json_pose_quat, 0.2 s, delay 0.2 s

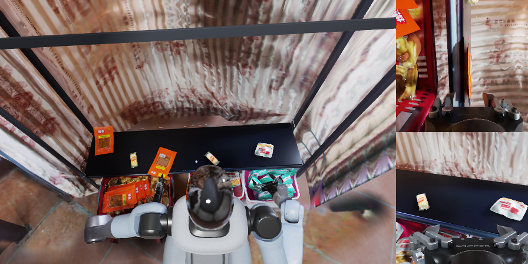R 298 -311 184, 77 26 -58, 31 -95 -2, 103. L 359 282 13, 98 -14 -10, 10 -1 100, 51. Camera -150 21 1424, 52 2 -86, 0 -100 -2
{"right": {"position": [0.298, -0.311, 0.184], "rotation": [0.080, -0.878, -0.135, -0.451], "gripper": 0.103}, "left": {"position": [0.359, 0.282, 0.013], "rotation": [0.508, 0.561, 0.484, 0.440], "gripper": 0.051}}

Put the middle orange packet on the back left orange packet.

{"left": {"position": [0.374, 0.282, 0.015], "rotation": [0.509, 0.559, 0.482, 0.443], "gripper": 0.050}}
